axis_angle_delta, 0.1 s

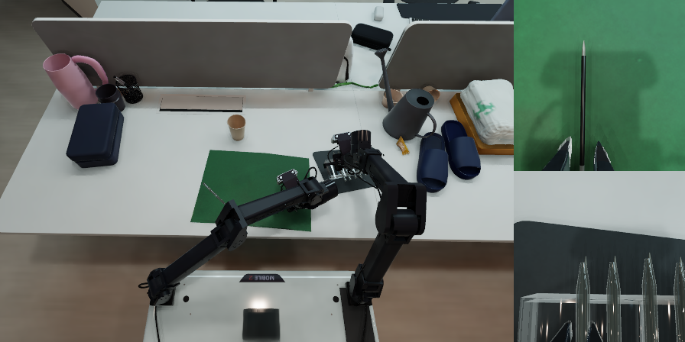R 459 -298 43, 49 13 -86, 23 -97 -2, 14. L 314 -110 21, 42 20 -88, 46 -89 1, 17. Camera -102 11 958, 49 0 -87, 0 -100 0

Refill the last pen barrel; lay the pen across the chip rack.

right position: 0.1 -0.1 1.9; rotation: -0.66 -0.68 -0.32 0.4; gripper: 2.3
left position: 0.4 0.2 -0.9; rotation: 0.68 0.07 0.73 0.9; gripper: 1.8
